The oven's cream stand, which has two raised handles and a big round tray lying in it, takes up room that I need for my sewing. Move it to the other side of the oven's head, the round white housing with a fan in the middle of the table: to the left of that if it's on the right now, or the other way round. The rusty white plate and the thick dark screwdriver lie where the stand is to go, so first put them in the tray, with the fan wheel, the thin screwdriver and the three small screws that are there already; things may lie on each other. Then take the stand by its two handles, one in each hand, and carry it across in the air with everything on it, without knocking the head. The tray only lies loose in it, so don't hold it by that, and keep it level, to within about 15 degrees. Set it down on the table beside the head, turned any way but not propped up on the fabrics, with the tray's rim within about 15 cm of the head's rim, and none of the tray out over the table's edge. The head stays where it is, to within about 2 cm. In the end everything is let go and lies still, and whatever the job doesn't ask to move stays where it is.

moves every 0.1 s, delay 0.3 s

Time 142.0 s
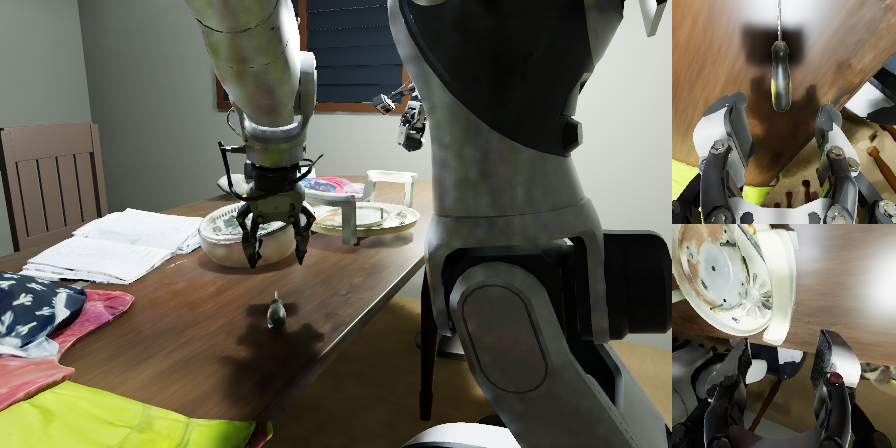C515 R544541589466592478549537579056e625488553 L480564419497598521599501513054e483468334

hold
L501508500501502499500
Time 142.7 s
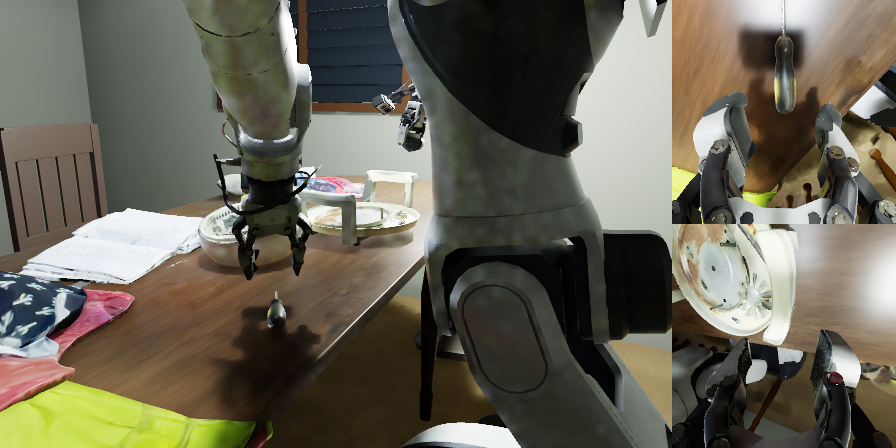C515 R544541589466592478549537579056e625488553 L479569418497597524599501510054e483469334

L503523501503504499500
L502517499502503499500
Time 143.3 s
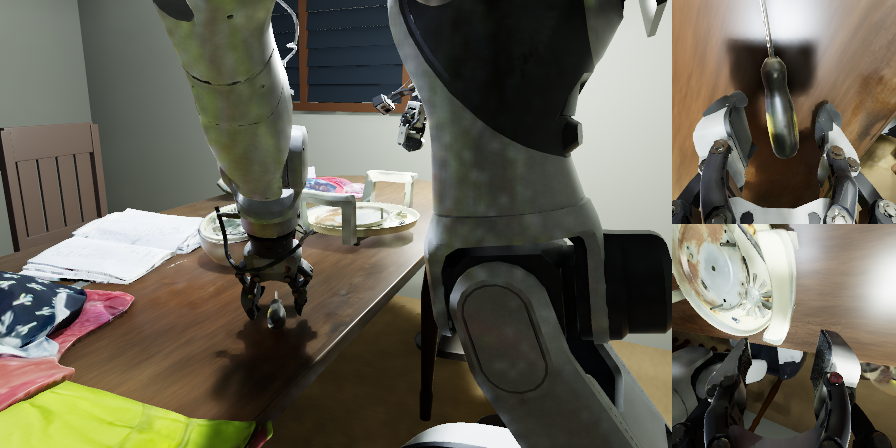C515 R544541589466592478549537579056e625488553 L480584420500594534600500500048e481474337

L500500500500500500475
L500500500500500500475
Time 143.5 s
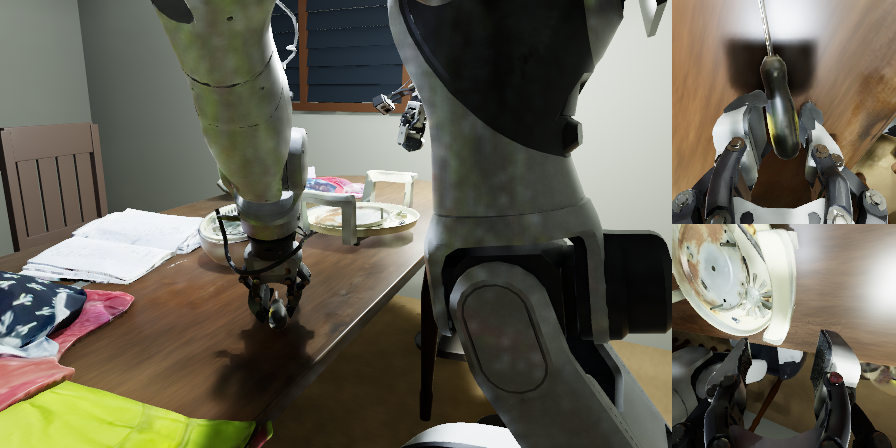C515 R544541589466592478549537579056e625488553 L481584420501594534600500500026e481474337

hold
hold
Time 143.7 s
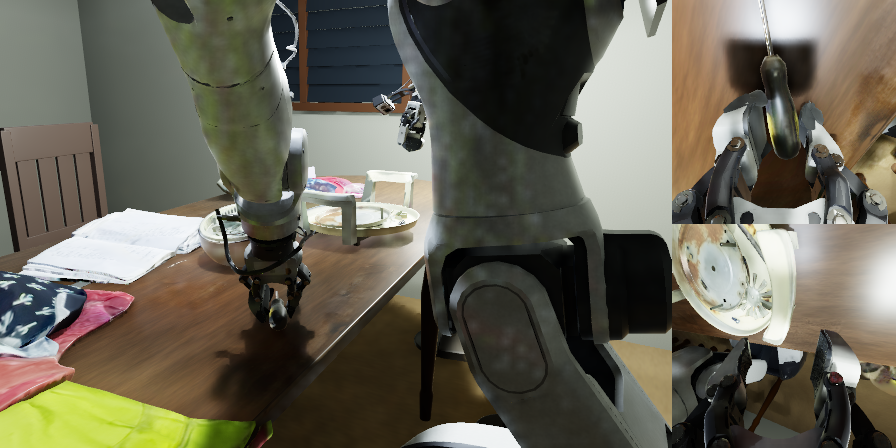C515 R544541589466592478549537579056e625488553 L481584420500594534600500500026e481474337

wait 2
L501493504
L503485509
L503470519
L503460525502501500490
L505450534504502501490
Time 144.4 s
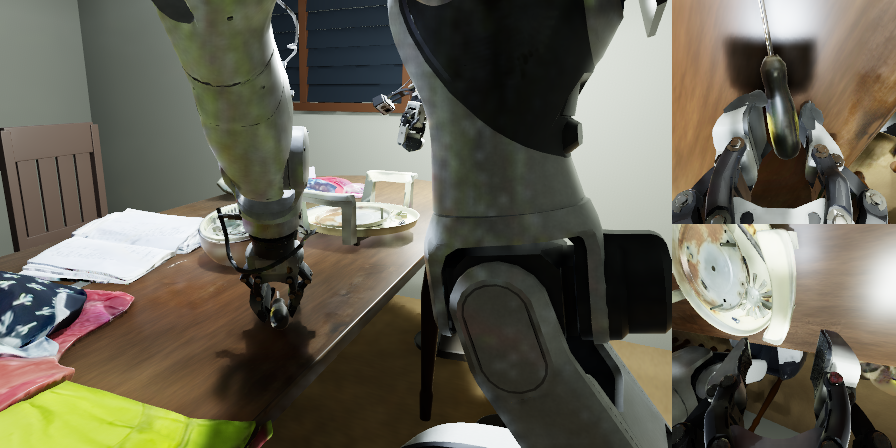C515 R544541589466592478549537579056e625488553 L482582421501594533600499500026e481474337

L506443538504502501490
L508443545503503499490
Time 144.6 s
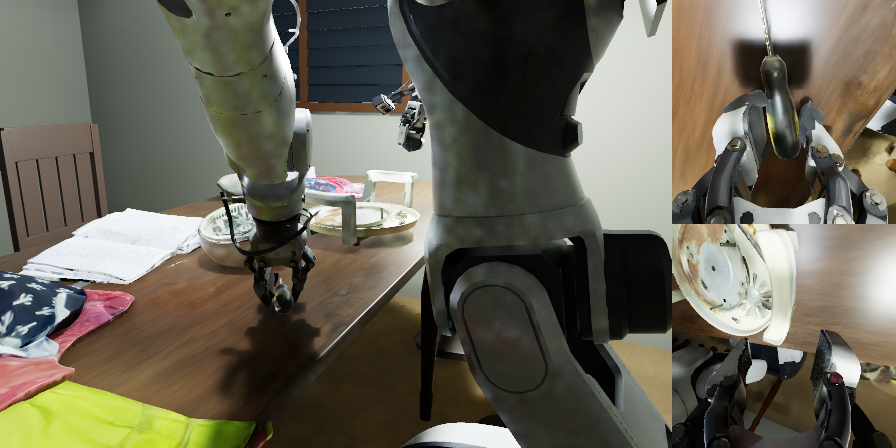C515 R544541589466592478549537579056e625488553 L482577424501594533600499500026e480473337

L509446550503504498490
L510453557505503501490e474519537
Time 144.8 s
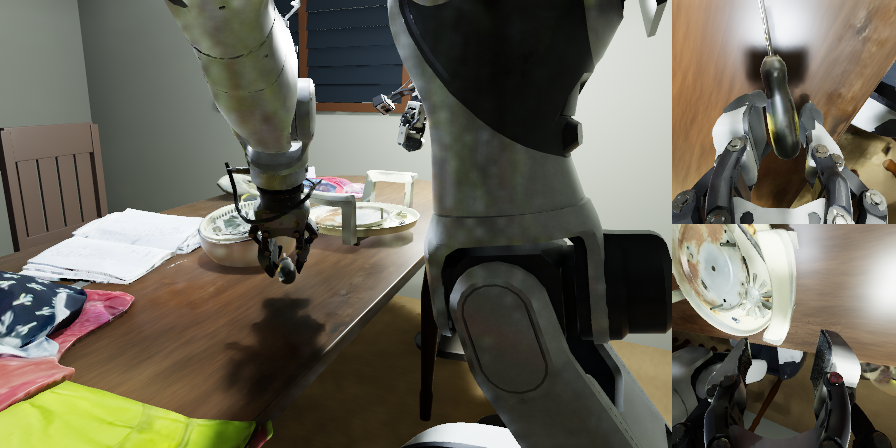C515 R544541589466592478549537579056e625488553 L484567430502594534600498499026e479472338

L510460561506501505490e473525547
L517471565506502502490
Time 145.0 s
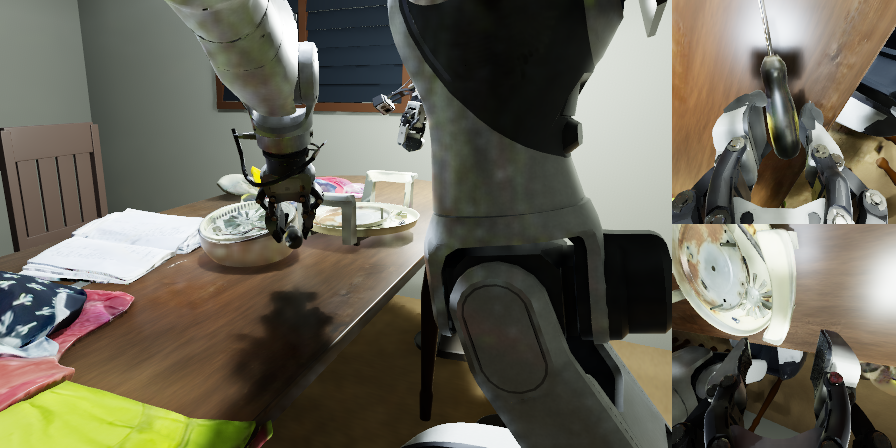C515 R544541589466592478549537579056e625488553 L486556438505594535600496498026e476473342

L519479567506503500490
L516487569505503500490
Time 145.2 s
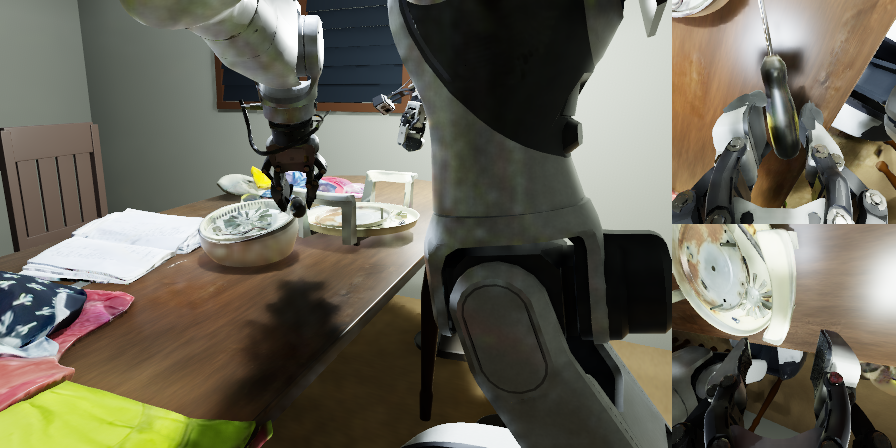C515 R544541589466592478549537579056e625488553 L487547450503593537600498497026e470477350

L516493568504503500490
L515497569504502501490
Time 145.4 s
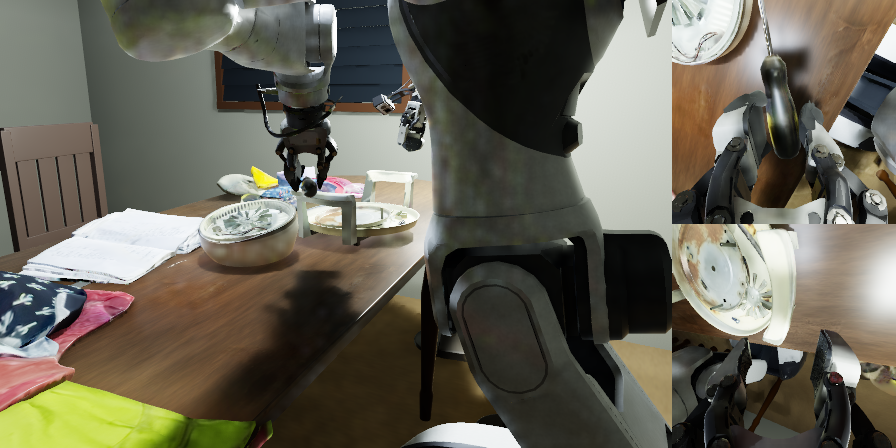C515 R544541589466592478549537579056e625488553 L491542463503591540600499496026e464482362

L516499568504502501490
L516499567503502500490e510512563
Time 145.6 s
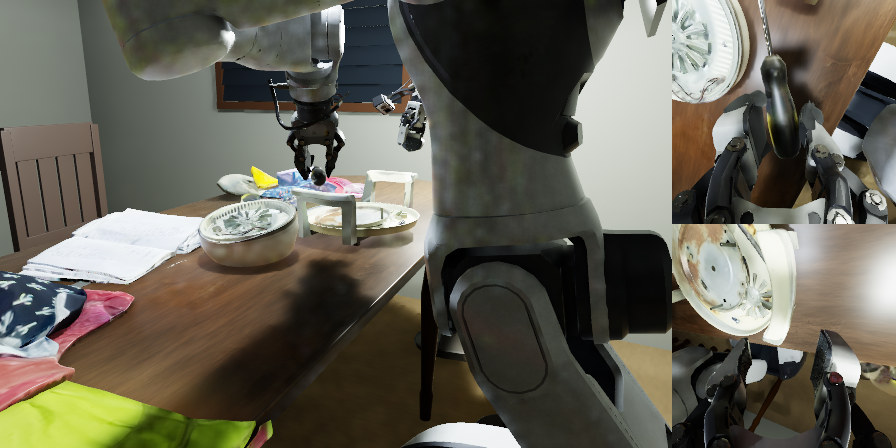C515 R544541589466592478549537579056e625488553 L494540477504590543600499494026e461485377

L515498568503502500490e516510560
L516498568504501499490
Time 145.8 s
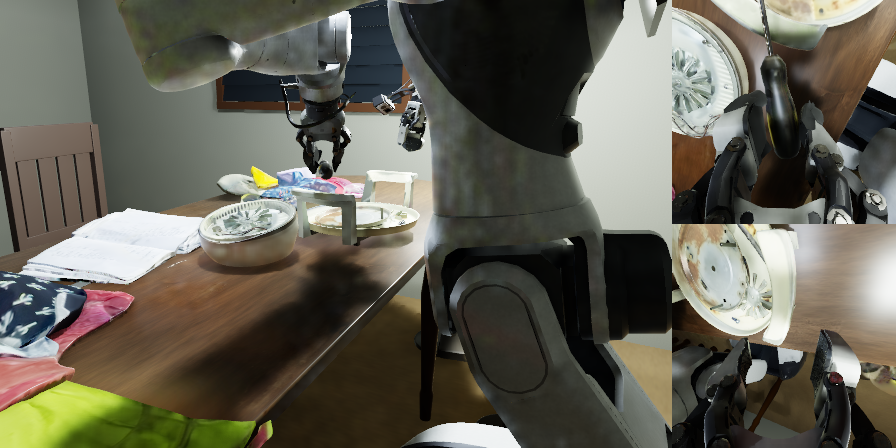C515 R544541589466592478549537579056e625488553 L498540494504589546600500492026e461489394

L516499568504501499490
L515501568504502500490
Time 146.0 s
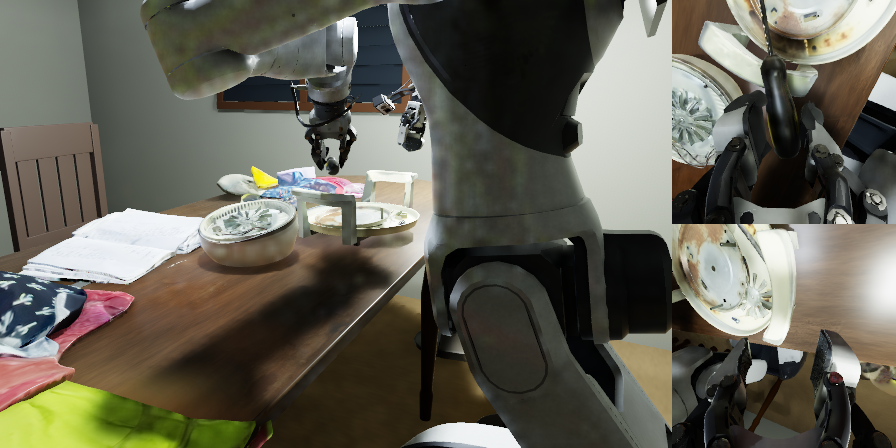C515 R544541589466592478549537579056e625488553 L500540504504588547600500491026e462490404

L515502568504502500490
L514516562503501500490
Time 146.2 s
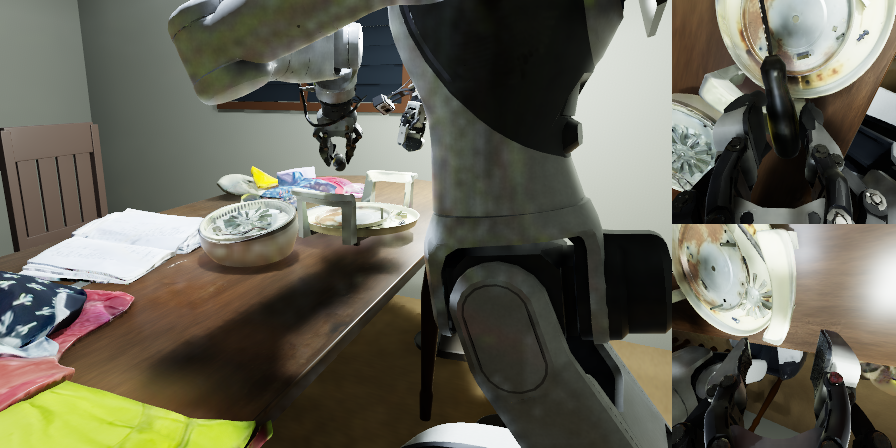C515 R544541589466592478549537579056e625488553 L503540518506587549600499490026e466492415

L512529557504501500490
L508546539e538518525
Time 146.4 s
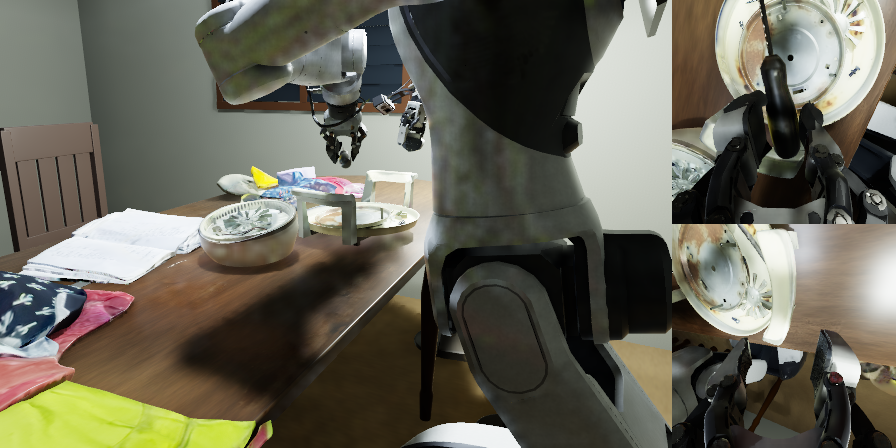C515 R544541589466592478549537579056e625488553 L507541532507585552599499488026e472492426

L505556524501500499490e535522515
L504552510501500498490
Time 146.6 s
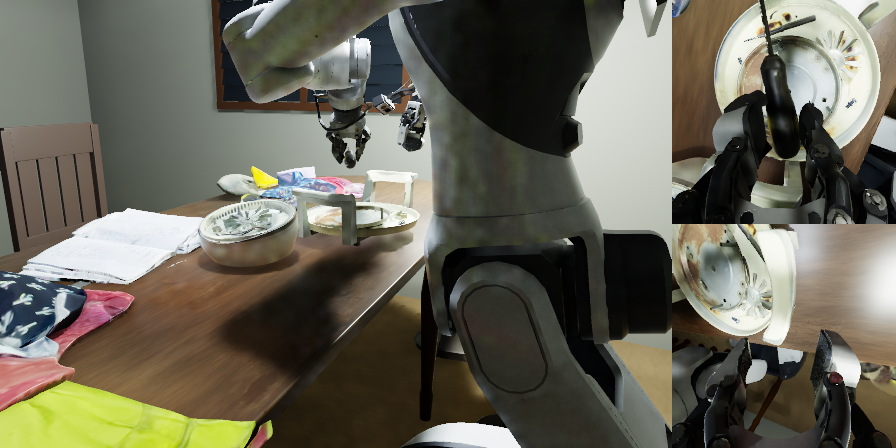C515 R544541589466592478549537579056e625488553 L509544545507583555599500487026e479492435

L502542502
L501529499
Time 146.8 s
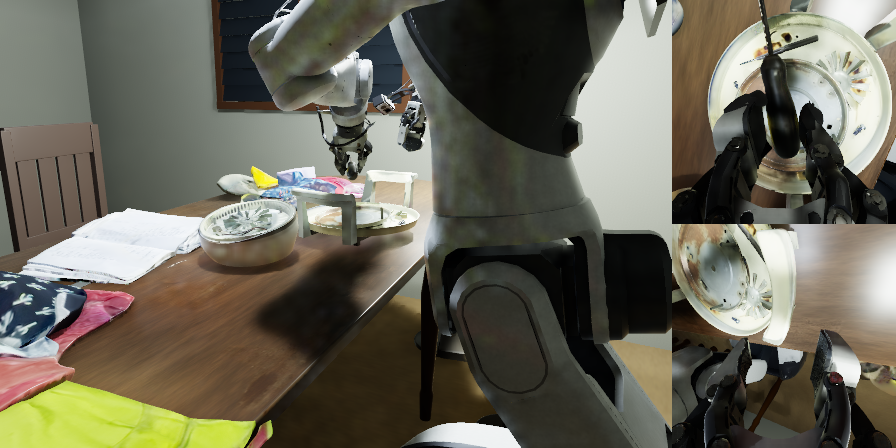C515 R544541589466592478549537579056e625488553 L510553553508582557599501486026e486495440

L501520499
L501509500
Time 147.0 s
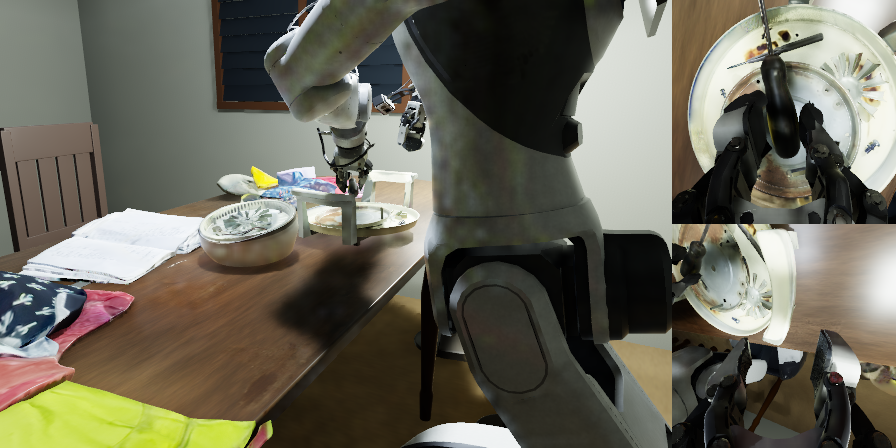C515 R544541589466592478549537579056e625488553 L511563554508581557599500486026e491499441

L501502500
hold
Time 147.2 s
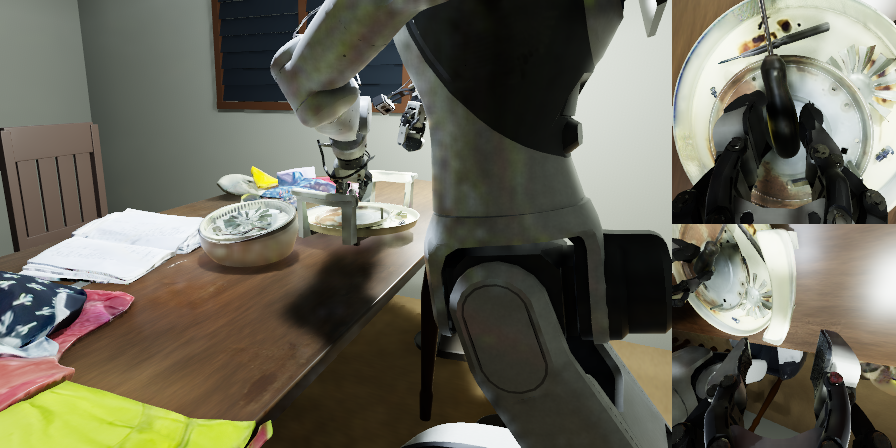C515 R544541589466592478549537579056e625488553 L511569554508582557599500486026e493500442

hold
hold
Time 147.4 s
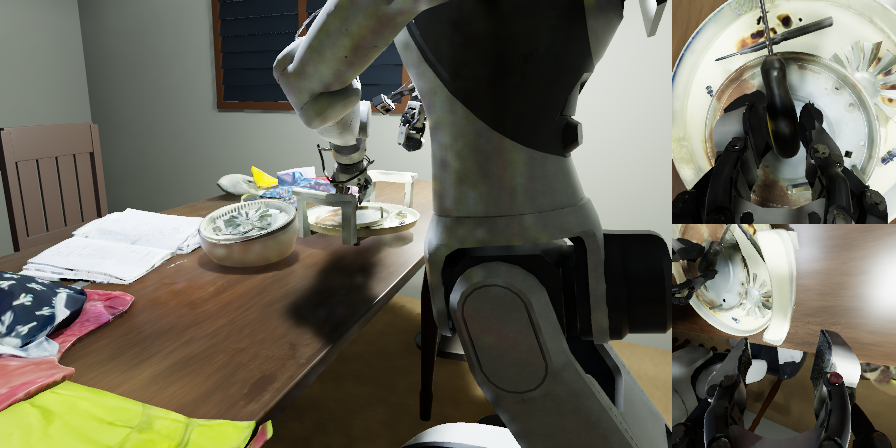C515 R544541589466592478549537579056e625488553 L511571554508582557599500486026e494501442

hold
L501499501501501500525
L501499501501501500525
L500500500500500500520
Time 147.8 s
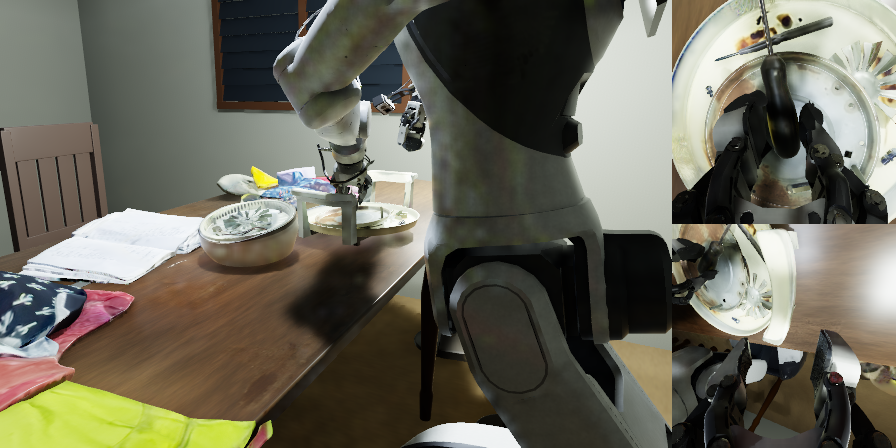C515 R544541589466592478549537579056e625488553 L511571554508582557599500486026e494501442

L499501500500500500505
hold
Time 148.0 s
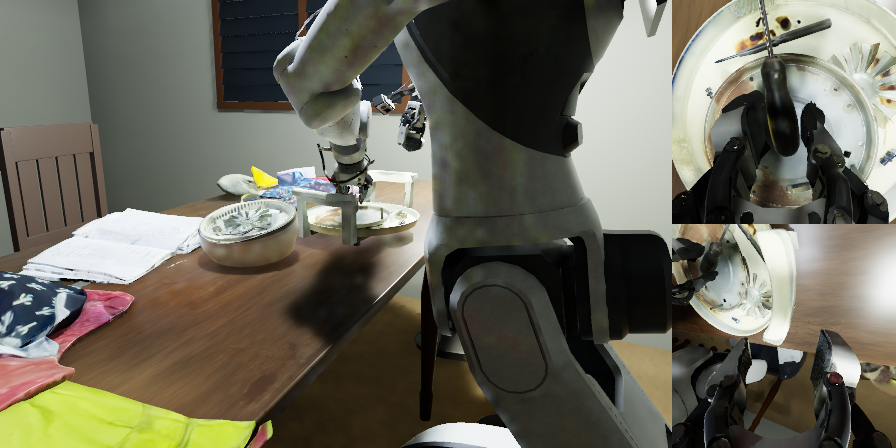C515 R544541589466592478549537579056e625488553 L511570554509581557599500486037e494501442

hold
hold
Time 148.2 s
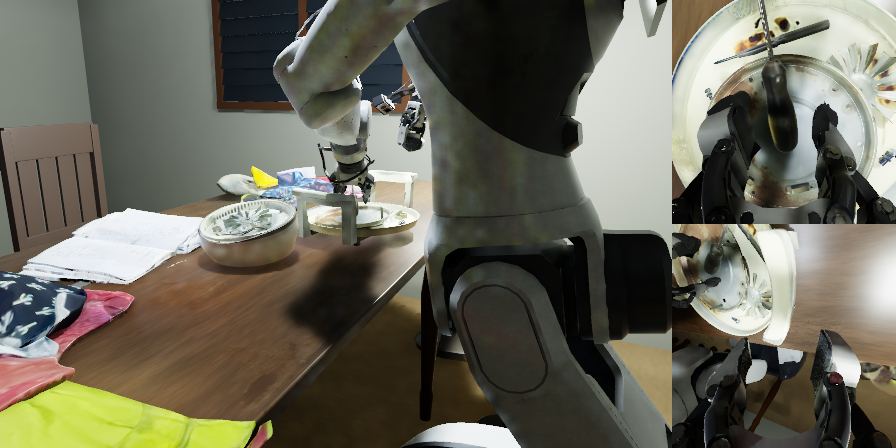C515 R544541589466592478549537579056e625488553 L511570554509581557599500485049e494501442

hold
hold
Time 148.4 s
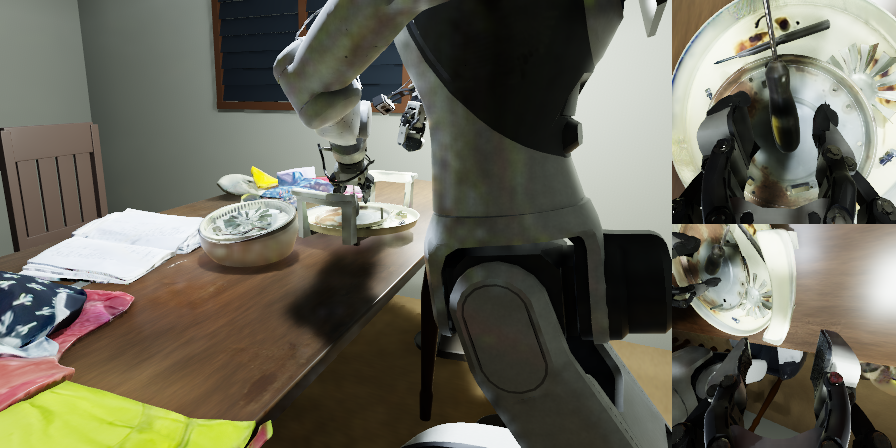C515 R544541589466592478549537579056e625488553 L511570554509581558599500485049e494501442

hold
hold
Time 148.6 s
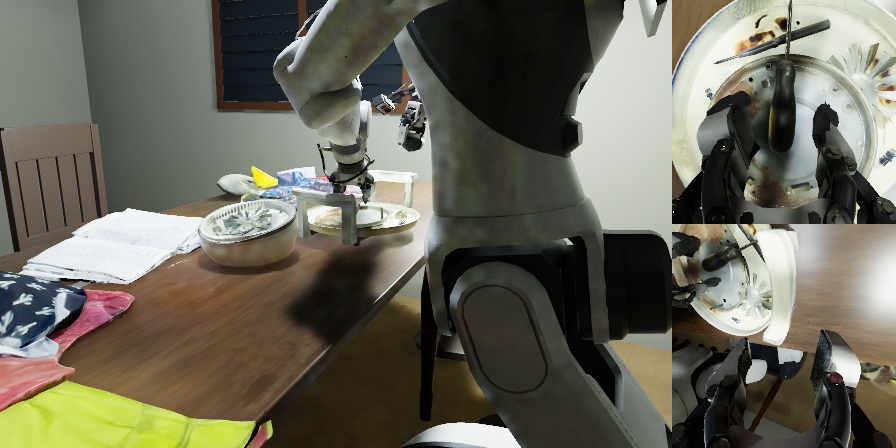C515 R544541589466592478549537579056e625488553 L511570554509581558599500485049e494501442

L499492497499497499500
L498484494498495498500
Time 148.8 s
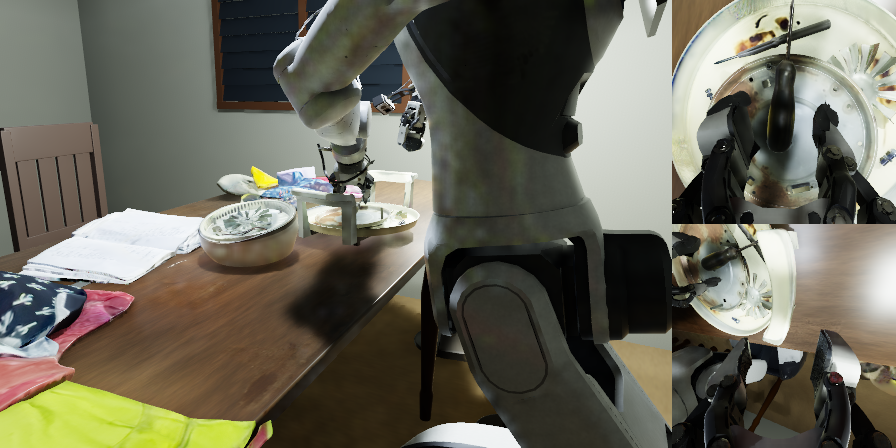C515 R544541589466592478549537579056e625488553 L511570554509581558599500485049e494501442

L496470488497491496500
L494461484496487495500
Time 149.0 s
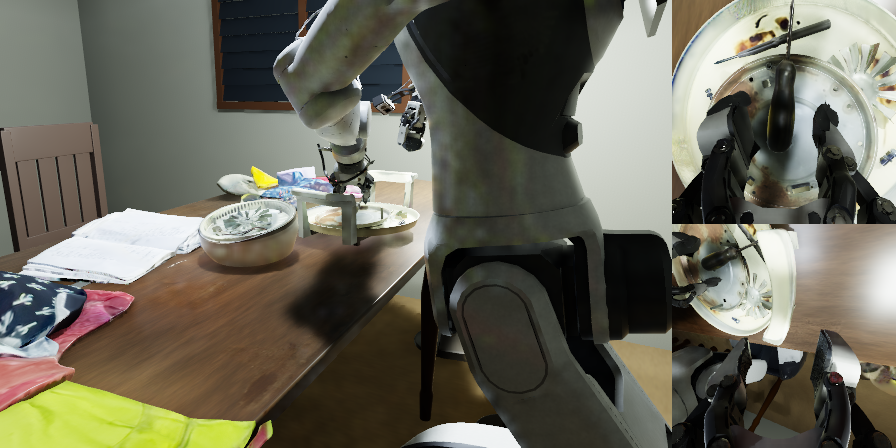C515 R544541589466592478549537579056e625488553 L511570554508582557599500486049e493501441

L492455477496482492500
L491453471496479490500
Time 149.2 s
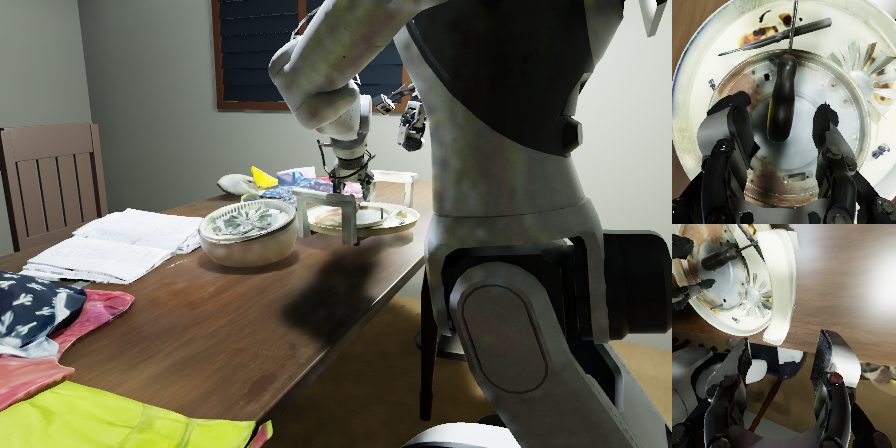C515 R544541589466592478549537579056e625488553 L510567552507583556600497492049e491500440

L489461467497478489500
L489469465498478488500
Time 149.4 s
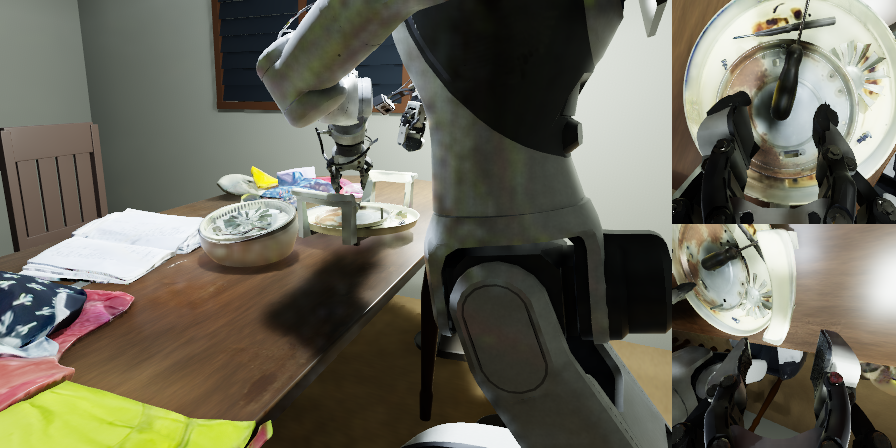C515 R544541589466592478549537579056e625488553 L509559548504585553600493504049e487500437

L489482461498477487500
L488490459499477487500
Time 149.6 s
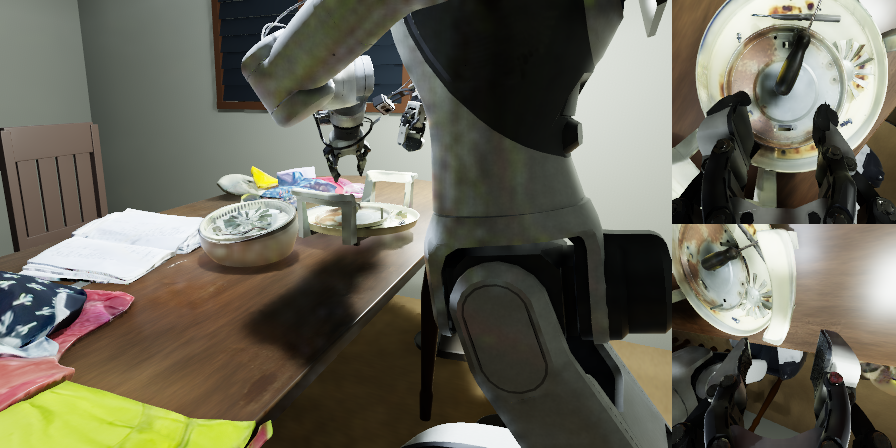C515 R544541589466592478549537579056e625488553 L506550541502586551597486521049e483500433

L489497458501477487500e500530459
L488499458502477487500e533555457
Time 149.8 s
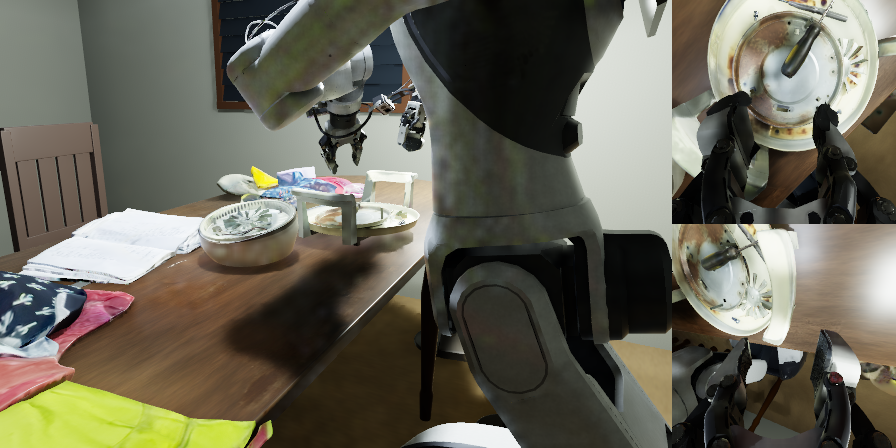C515 R544541589466592478549537579056e625488553 L503545534500587549590478538049e479501427

L492503459503478487500
L494506460504478486500e563554461
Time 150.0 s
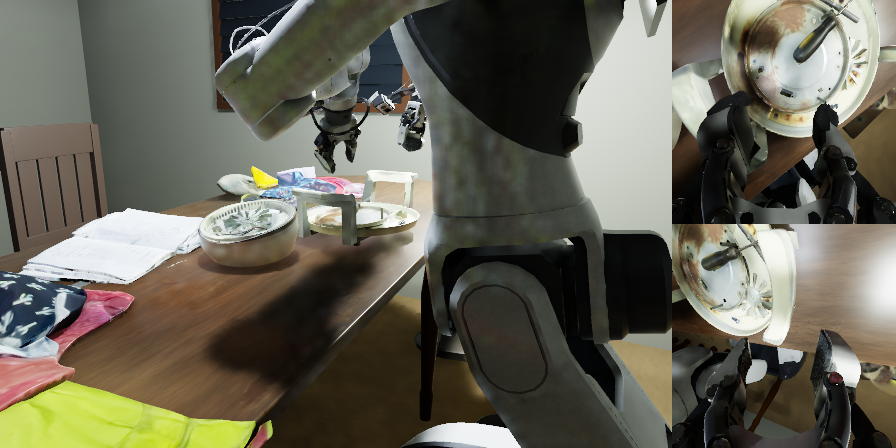C515 R544541589466592478549537579056e625488553 L500544525499587549580471553049e478506420

L499509468504483487500
L497508475504486491500
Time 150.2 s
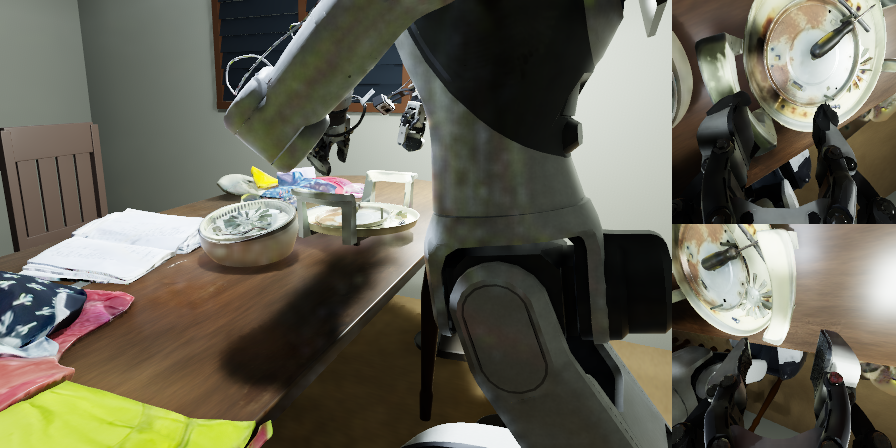C515 R544541589466592478549537579056e625488553 L496543517496586550569466564049e485516412

L496509481503490495500
L498509486502494496500
